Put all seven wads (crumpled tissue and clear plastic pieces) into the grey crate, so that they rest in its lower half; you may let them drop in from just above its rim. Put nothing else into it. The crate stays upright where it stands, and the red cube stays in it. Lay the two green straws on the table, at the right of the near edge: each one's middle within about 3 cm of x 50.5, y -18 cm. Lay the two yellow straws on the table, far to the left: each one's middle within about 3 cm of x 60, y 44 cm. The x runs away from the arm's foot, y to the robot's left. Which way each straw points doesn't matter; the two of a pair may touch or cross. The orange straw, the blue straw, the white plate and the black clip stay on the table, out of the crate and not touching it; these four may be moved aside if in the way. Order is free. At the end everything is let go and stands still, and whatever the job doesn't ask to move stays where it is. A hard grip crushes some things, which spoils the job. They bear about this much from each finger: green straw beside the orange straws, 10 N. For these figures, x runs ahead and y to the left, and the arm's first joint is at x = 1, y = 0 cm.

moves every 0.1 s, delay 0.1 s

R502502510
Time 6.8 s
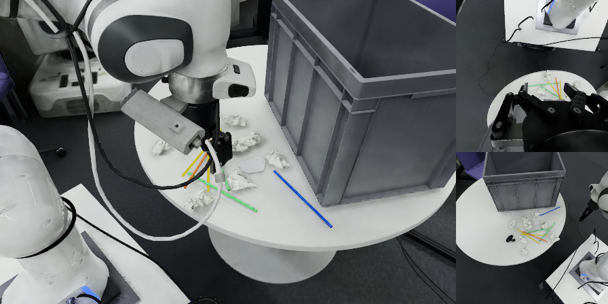C543 R487615360493599508422490562086e389527300

R503504521
R507508540499500499500
R509510552
R510512562499500498500
R512513565500500497500
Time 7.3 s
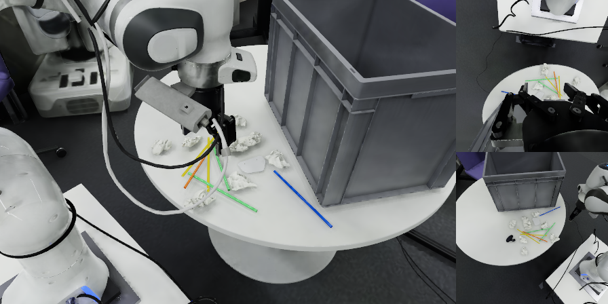C543 R490618378495600508422491562086e399521306

R512513566500501497500
R511513565499501497500
R512512565499500497500
R512512566499500497500
R512512562
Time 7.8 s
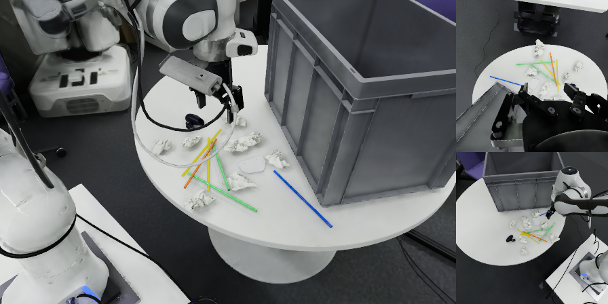C543 R496625412501600506422497562086e418515328

R511511560499500498500
R509508549
R507507540
R506505525500501499500
R505503518
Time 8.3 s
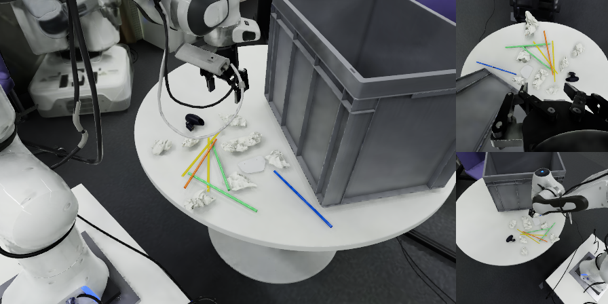C543 R500630437503600506421499562086e431518347

R501501507
R501500502
hold
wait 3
R495506504
R489512508
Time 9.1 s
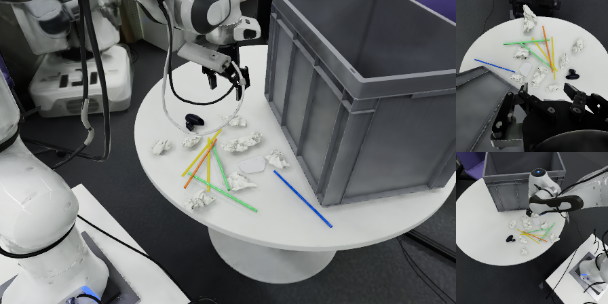C543 R501631442504600506422500562086e433519351

R478524515499500500500
R473531519499500500500
R467538524498500501500
R466541525
R466544525498500501500
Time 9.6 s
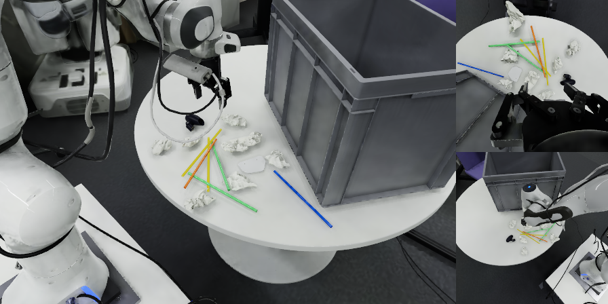C543 R487646451503600503422500562086e435522359

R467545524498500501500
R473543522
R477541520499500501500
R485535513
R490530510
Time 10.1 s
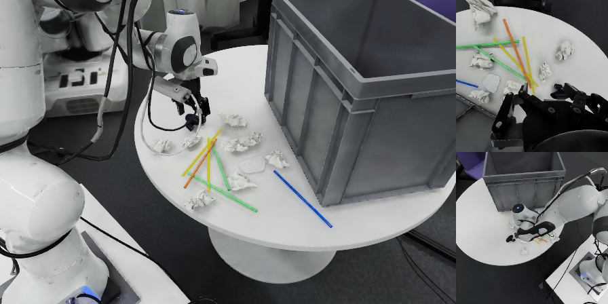C543 R471670461500600499422500562086e439531374

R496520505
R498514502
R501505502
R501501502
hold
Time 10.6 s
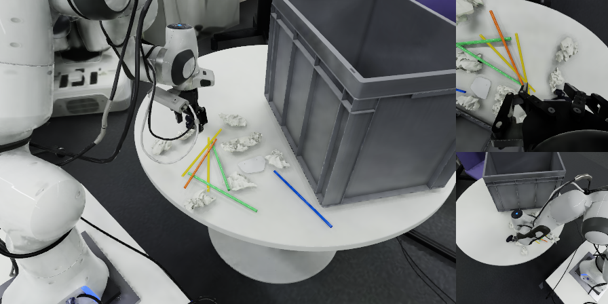C543 R469678463500600500422500562086e441535379

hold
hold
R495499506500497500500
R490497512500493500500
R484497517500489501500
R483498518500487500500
